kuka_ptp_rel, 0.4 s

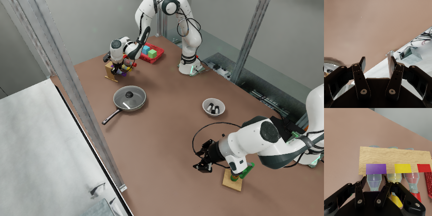R joints -24 24 3 -118 -38 141 76, 545 -795 86, -5 -38 -92, -91 -36 20, 65. L joints -6 14 -15 -103 -21 141 -132, 676 244 319, 30 -41 -86, 81 59 1, 59. Camera 1019 443 1100, -39 -52 -76, -80 61 0

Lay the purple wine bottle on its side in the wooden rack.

R: PTP_REL {A1 0.59, A2 -6.63, A3 2.52, A4 -0.74, A5 3.55, A6 -6.04, A7 -2.01}
R: GRIP(64.3)
L: GRIP(57.6)
